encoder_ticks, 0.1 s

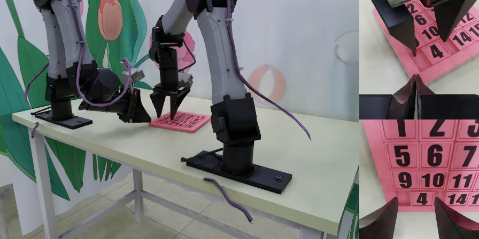R joints 60 115 83 -55 5 51, 172 13 31, 11 2 -99, 15 -99 0, 44. L joints -97 94 19 27 -71 -44, 121 46 27, 91 -34 -24, -35 -94 -2, 0. Camera -529 -539 295, 78 55 -30, 58 -81 0
2732,3353,2996,1426,2109,2634,44,944,3115,2269,2357,1243,1544,0

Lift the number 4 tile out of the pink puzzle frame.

2732,3359,2957,1440,2105,2630,44,949,3132,2256,2342,1337,1544,0
